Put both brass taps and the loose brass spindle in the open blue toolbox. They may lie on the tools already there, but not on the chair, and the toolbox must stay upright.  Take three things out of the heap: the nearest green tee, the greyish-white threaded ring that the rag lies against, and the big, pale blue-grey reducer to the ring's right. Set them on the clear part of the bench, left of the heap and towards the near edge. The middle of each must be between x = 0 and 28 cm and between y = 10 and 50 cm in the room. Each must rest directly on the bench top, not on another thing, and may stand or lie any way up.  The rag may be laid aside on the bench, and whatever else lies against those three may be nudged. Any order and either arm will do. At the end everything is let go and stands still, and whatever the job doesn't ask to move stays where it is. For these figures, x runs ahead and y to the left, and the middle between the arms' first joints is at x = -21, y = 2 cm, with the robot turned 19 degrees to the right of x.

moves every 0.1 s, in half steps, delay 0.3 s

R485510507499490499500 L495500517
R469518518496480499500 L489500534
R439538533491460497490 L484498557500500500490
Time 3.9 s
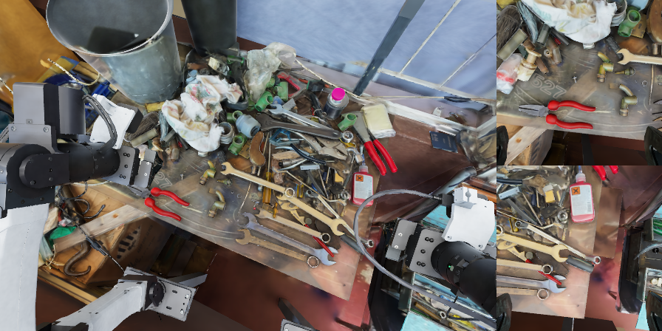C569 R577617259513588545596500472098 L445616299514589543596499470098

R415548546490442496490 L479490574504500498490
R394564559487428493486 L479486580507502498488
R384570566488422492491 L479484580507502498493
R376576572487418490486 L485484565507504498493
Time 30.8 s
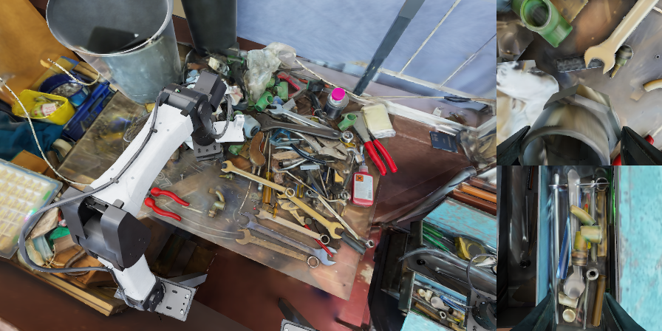C569 R647683215542589485459504409035 L471655320504599513523512403064

R342446579502468524500 L349552502509428503490
R341464586501462525505 L373566509509438503490
R342472587498458526505 L394582510509446503490
R344480591496454524506 L439582511507468504490
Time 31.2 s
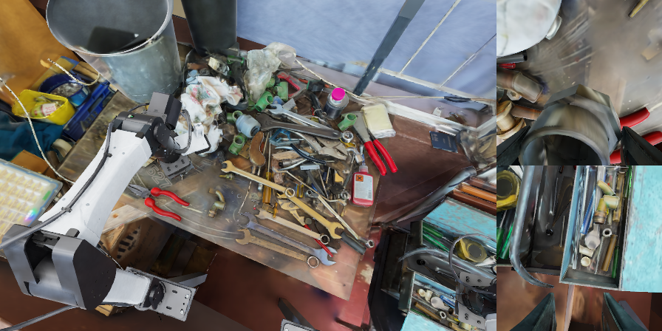C569 R629666229545589495474508404035 L447662314498599514555512418064

R348480593496450524500 L469576518507482504490
R351478590496448521500 L486564523507492504490
R352472588498448520500 L491562521504494504490
R345478579496448518505 L490560513
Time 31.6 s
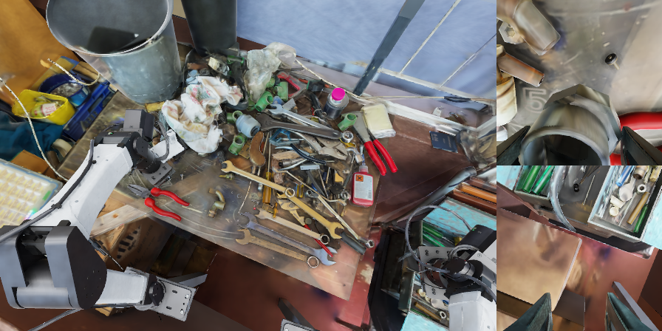C569 R605662246537593505501505400041 L435674313495599515571514431064

R340484572495448517505 L490556510
R336494562492446517505 L490540507
R336502553490446516500 L492530506
R336510548488448513500 L492522503
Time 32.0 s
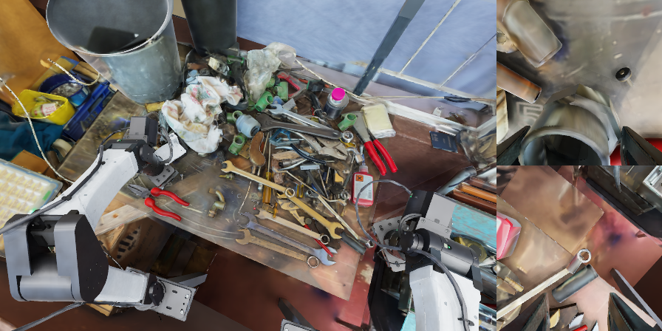C569 R578657264527595516537506407046 L435682315495598517572516432064

R334514543486448512500 L492520500
R334514541486450512500 L490520496494498503516
R334516535485452510500 L491522495494498503516
R334518532486456509505 L491498495494498503514
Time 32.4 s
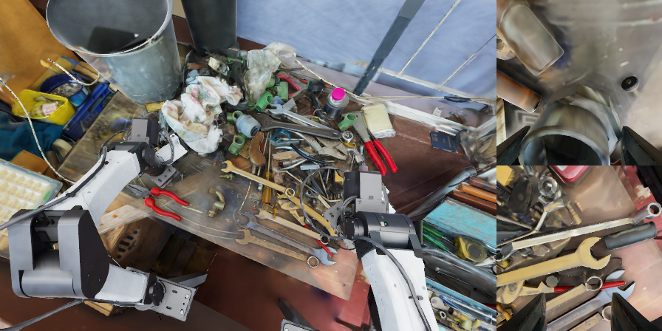C569 R554657273518596520561505421048 L435682316495598519572517433064

R332520528485458507505 L493472493
R334522526483462506500 L496424490
R337524526482466505500 L497380494
R339534523480470503500 L477342489508500500500
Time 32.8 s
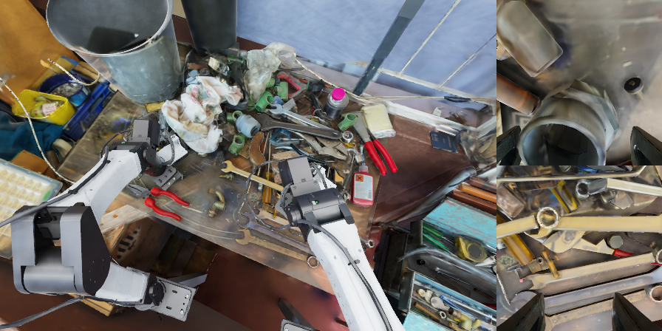C569 R523659282508598520583505444052 L435683315493598516572516433078

R342544521479474502500 L458326477517500500500
R362556512479478499500 L434332456518502501500
R378562506480482498500 L427342452518504501500
R419554495480490498500 L435362458517508502500
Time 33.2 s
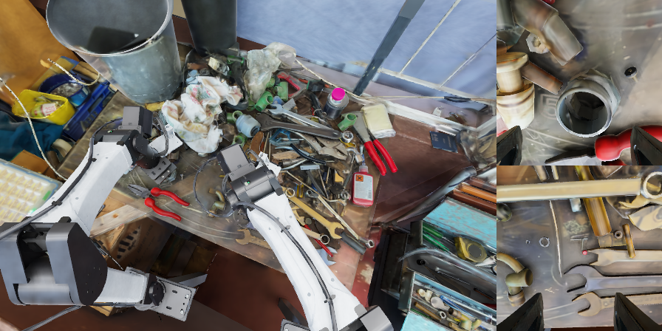C569 R498662289503598518591505458052 L432665317493597523573521435078

R445544491483494498500 L447376463517510502500
R476528485486498497500 L468406470511512503500
R491518483487500496500 L482428475510512501500
R500514480489500497500 L500454483506512500500
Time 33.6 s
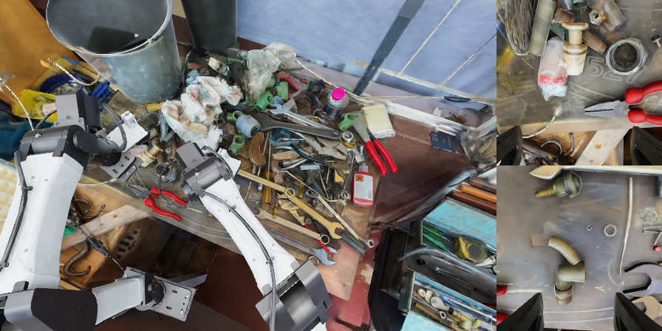C569 R481670292502599514594503466052 L418642312489594533575530441078

R498516482489500497500 L505470489504510498500
R498518482489500497500 L507474493504508498500
R498518482489500497500 L507474496506506497500
R498516484491498497500 L506474497507506498500
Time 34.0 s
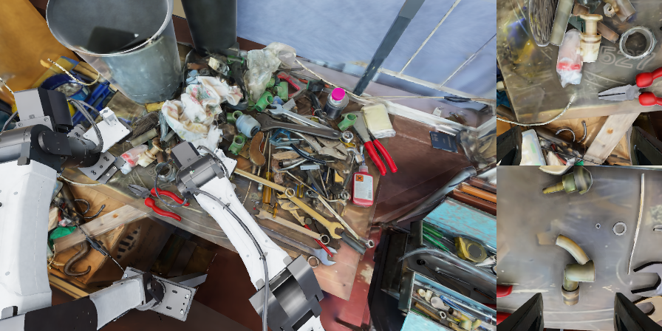C569 R480670293502599514594503466052 L415637309489593535573531439078

R498510490493498499500 L506474497507506498500
R498504496 L504476498507504498500
L504482498
L503492500
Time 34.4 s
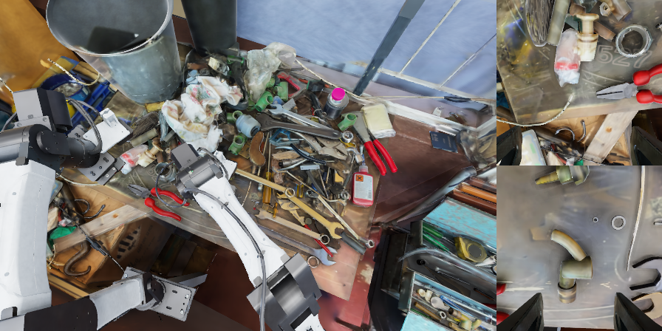C569 R480672291503599510594501466052 L416636309490593535572531438078

hold
hold
hold
hold
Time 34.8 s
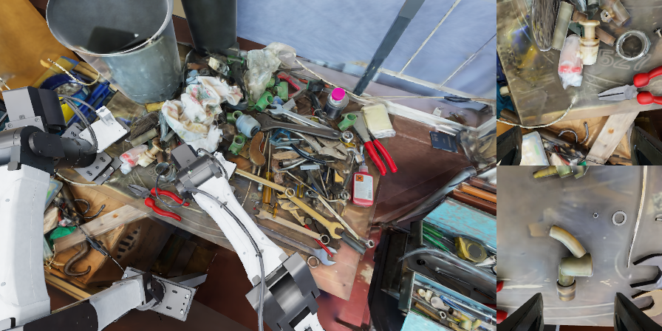C569 R480672290503600508594500466052 L416633309491592538572533438078

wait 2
R499524499
R496546496500502500500
R494568494
R493574496
R489568500504504501500
R487568505506504503500
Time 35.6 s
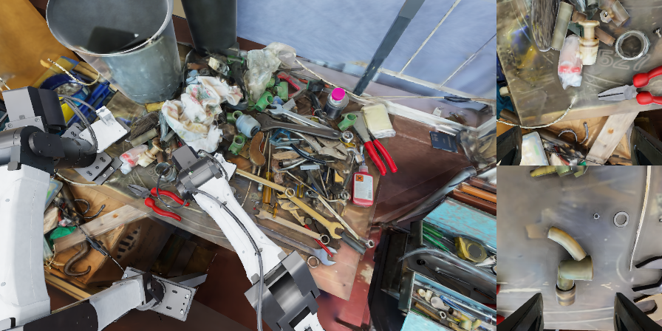C569 R480677289504600507594499466052 L416633309491592538572533438078

R490558504506504503500
R492548506
R493530504
R494518503
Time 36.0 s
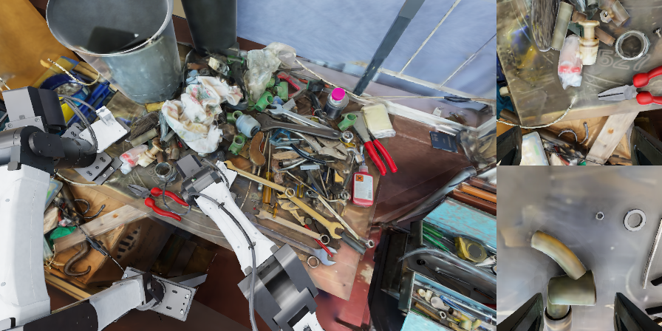C569 R480688289504600507594499466052 L416633309491592538572533438078

R497512500
R500510497
R501510496
R501510493
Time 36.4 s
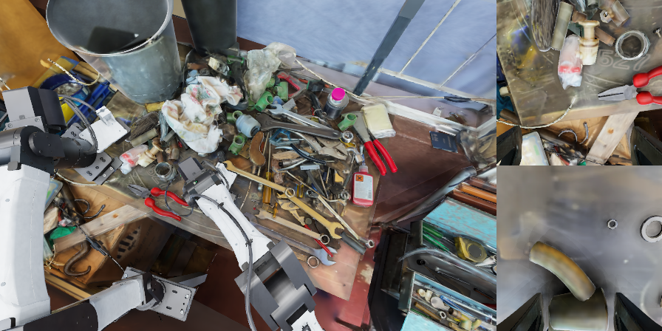C569 R479689290502600509594501466052 L416633309491592538572533438078

R503508494
R501506496
hold
hold
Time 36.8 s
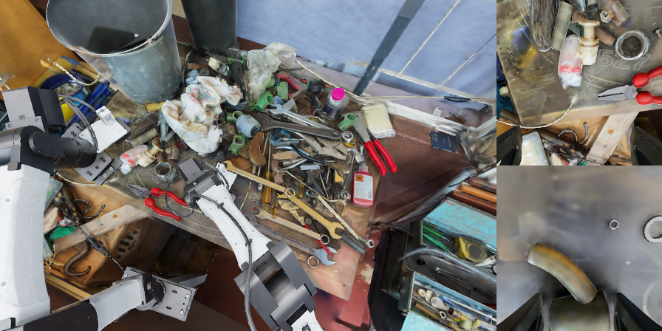C569 R479691289503600509594501465052 L416633309491592538572533438078

hold
R500498503500500500460
R501500501500500500460
R501500499500500500462
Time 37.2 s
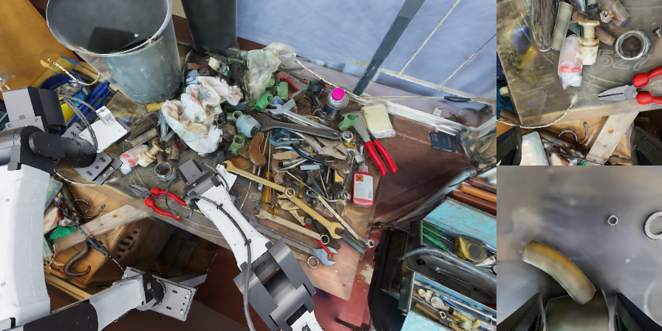C569 R479691289503600509594500465052 L416633309491592538572533438078

R501500499499500499462
R501500499499500499462
R503478497
R501458496
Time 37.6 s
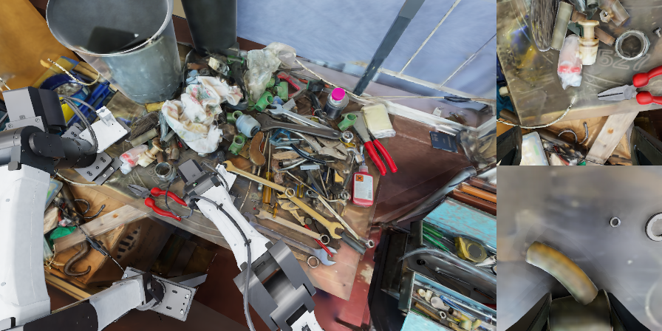C569 R479691289503600509593501465038 L416633309491592538572532438078

R501414490 L519506507497502497500
R500372489501498501490 L539514515496504496500
R535352484503502503490 L577526529493506490495
R576346470504506504490 L611534543491506486495
R626368460503514503490 L636542552488502483492
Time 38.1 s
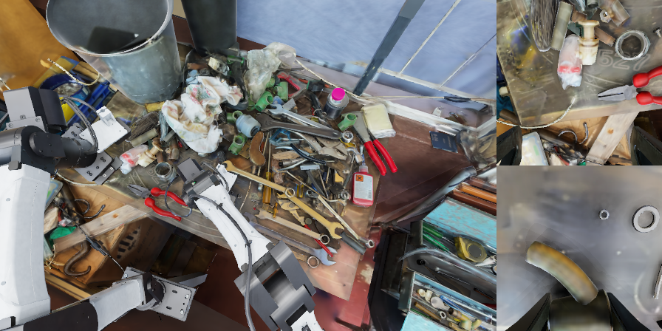C569 R479686288505600507593498465038 L417634309491593537571531437078

R659400461503522503490 L643542559488498480494
R673434466503528503490 L646534565490492482492
R668454469503530503490 L649528567491488483494
R655456474507530504490 L650530566490484485492
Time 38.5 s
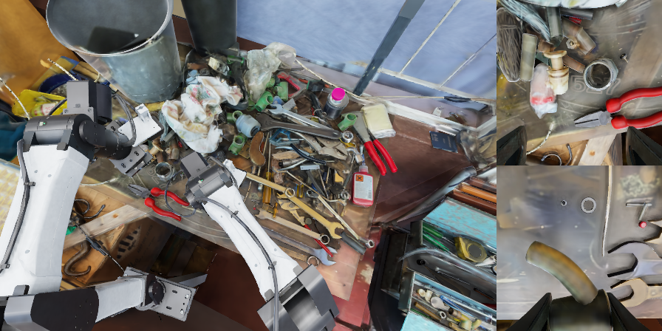C569 R497668282505600506590498456038 L441645317501596527567519429068

R648452478511532505490 L651534562487482488495
R648450478513536504490 L648542556483476489493
R651452475513540504490 L645548550480474492495
R651458470511544503490 L630550538480472495495
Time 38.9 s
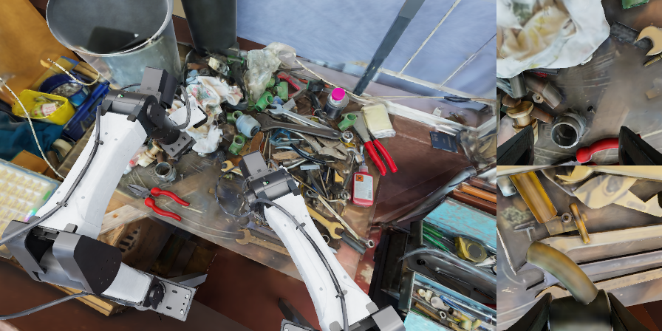C569 R525665276507600503578496438038 L466652329506598521570510429058

R652464463510546501490 L612550527480472498500
R650468456507548501490 L577536510482476499500
R649472451507548501490 L551524499483480500500
R646478440506548500490 L521510487487486502500
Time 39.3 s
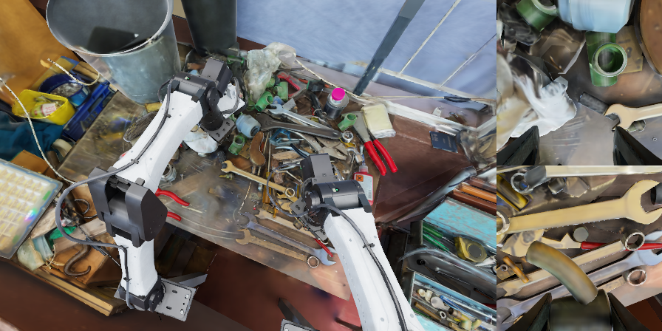C569 R548662272508600503560498420038 L486661339508598516575505434053

R641484433506548500490 L507500481490490502500
R634492423507548498490 L501496479490494502500
R631496421508548497490 L501496484493496502500
R621506411508548497490 L503496486494498500500
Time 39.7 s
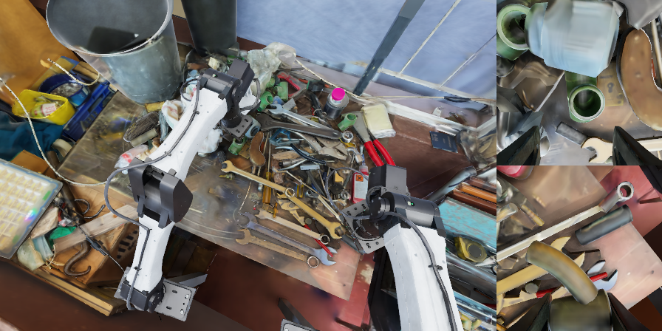C569 R574662263508600500531497405038 L493664341507599512580502440053

R617514407510546496490 L503500489
R610524403511546494490 L501500490
R608530404510544493490 L503500491
R611540415511542491490 L504500496
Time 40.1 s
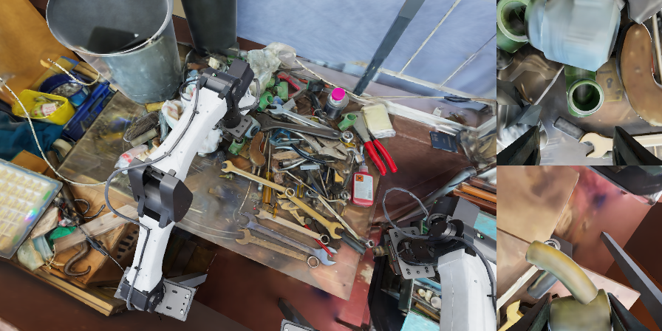C569 R595666246506600496499496400038 L492664340506599511581501441053

R619552425510538490490 L503500497
R624572436507530493490
R629582443507526493490
R624574460508518491490
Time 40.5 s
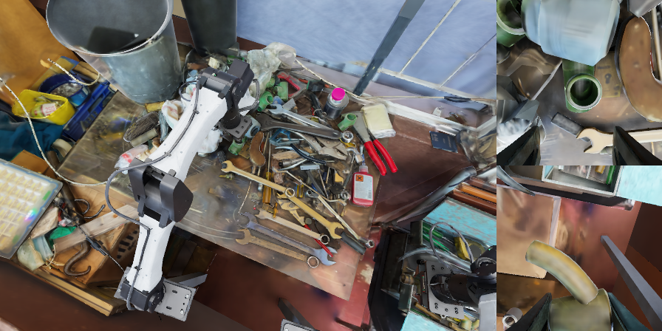C569 R614676227506600494468496405038 L492664339506599509581500441053

R624558475508512486490
R606532490511504483490
R585516498510502484490
R557498504508498486490
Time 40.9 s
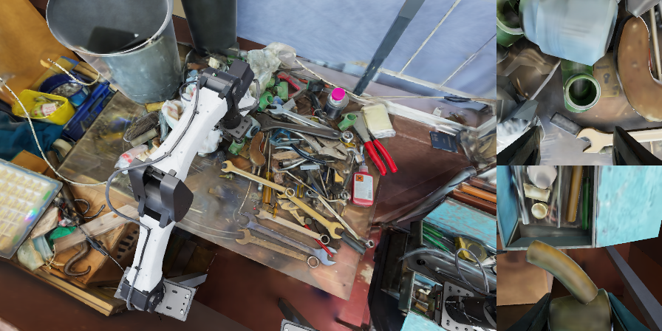C569 R628692217502600493455494411038 L492664339507599509581500441053

R538488506507498490490
R530482506507498490490
R526482505507498493490
R524482507507498493490
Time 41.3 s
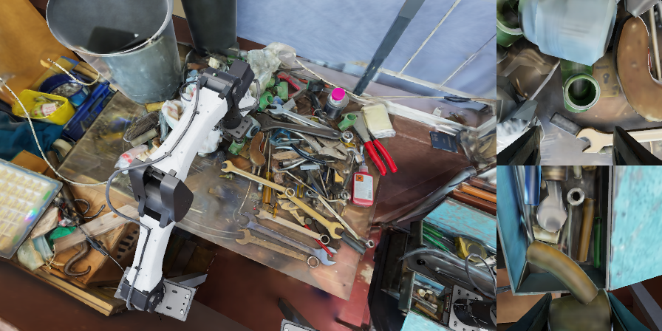C569 R634695217505600494454497411038 L492664339507599509581500441053

R523482505507498493490
R520486505506498494490
R511490503
R506494503
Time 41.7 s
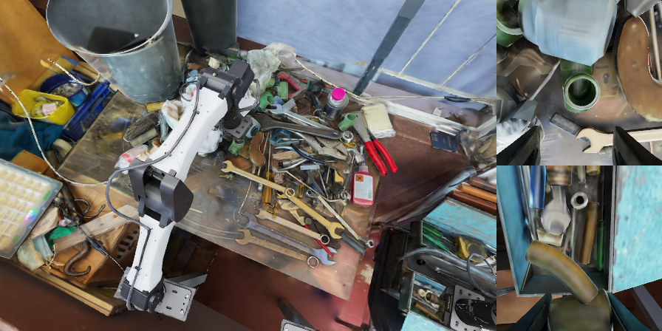C569 R635694217507600495454499411038 L492664339507599509581500441053

R503496503
R501496501
R503496500
hold
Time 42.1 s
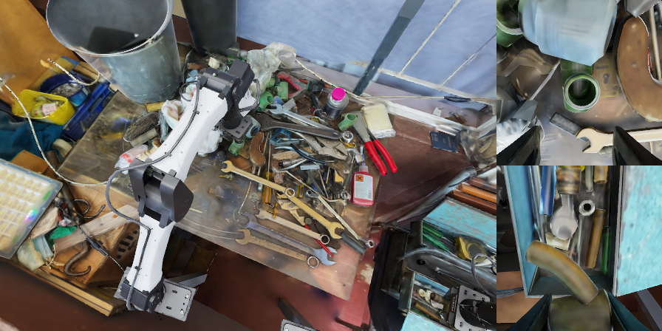C569 R636694217508600497455500411038 L492664339507599509581500441053

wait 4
R503520497 L507522501501506501500
R507540493 L514544505501512501500
R510574490 L517558508501512501500
R507606487 L520554517506512500500
R496614490497498506490 L517556519507508498500
R491602495 L512562520506506500500
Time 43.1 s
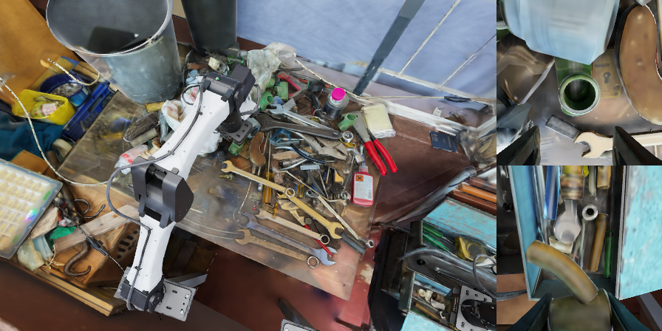C569 R639695217511599497455503411038 L493670337505600506579500439053

R494572497 L509556517
R497554500 L507546518
R493540499 L507530515
R487532496 L505518513
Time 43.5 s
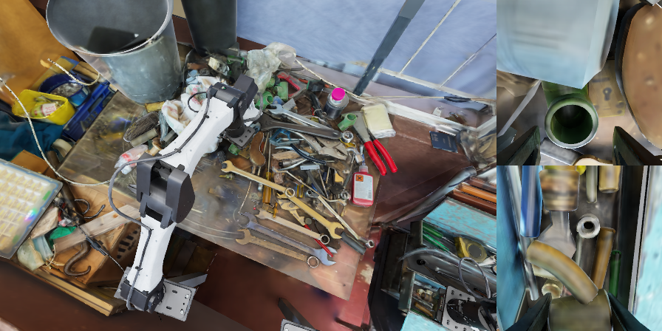C569 R639709216508600497455501411038 L494678339506600507577500437053

R482528496497500506490 L503510508
R479526496499500507490 L502510504
R477526495497500509490 L500510503
R477526495497500509490 L500510503
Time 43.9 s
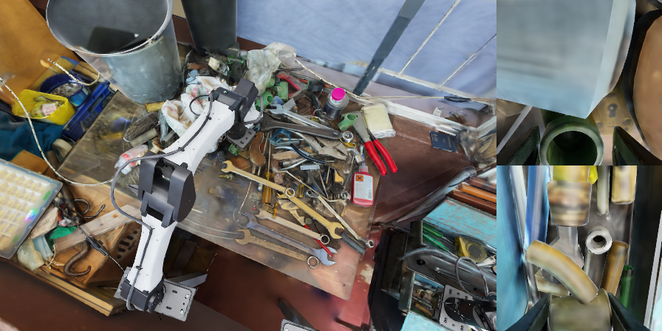C569 R641711216511599497455503411038 L495681340507599509577501437053

R477524495499500507490 L499508501
R484514496
R494504500
R500502500 L501496501
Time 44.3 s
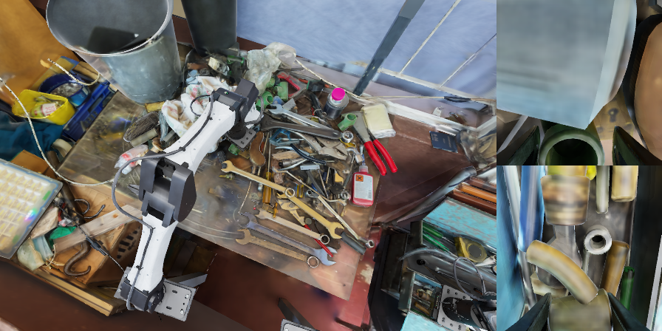C569 R639714216509600497455501411038 L495682340506599508577501436053

L501496501
L501496501
L501496501
L501496501
L501496501
L501496501
L501496501
R497500500499500501514 L501496501501500499460
R497500500499500501512 L501496501501500499460
R499500499499500501511 L504496498498500496464
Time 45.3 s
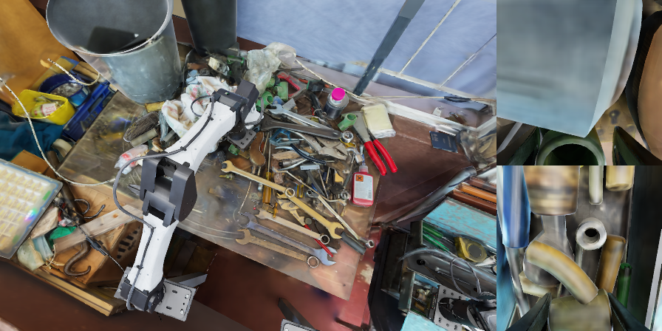C569 R639714216509600497455501411038 L495682340505599509577502436045

L504496498498500496464
L504496498498500496464
L504498498
R500482500 L495488487
